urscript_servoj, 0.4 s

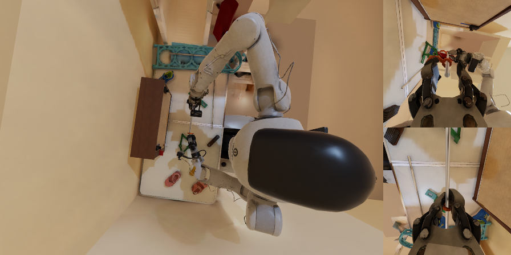R joints 49 -44 -81 -115 -31 -22 4, 336 -230 189, 7 41 -91, 100 2 9, 7. L joints 97 -92 -79 -93 1 -3 -56, 334 -36 183, 42 -91 -8, 19 0 98, 41. Camera 323 -55 1189, 1 -4 -100, -99 -12 0
servoj([0.8580, -0.7765, -1.4062, -2.0000, -0.5422, -0.3839, 0.0758]) # right
rq_move(240) # right
servoj([1.6940, -1.6024, -1.3845, -1.6307, 0.0169, -0.0465, -0.9696]) # left
rq_move(168) # left

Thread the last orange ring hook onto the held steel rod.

rq_move(255) # right
servoj([1.7034, -1.4993, -1.4472, -1.6568, -0.0284, -0.0952, -1.0617]) # left
rq_move(165) # left
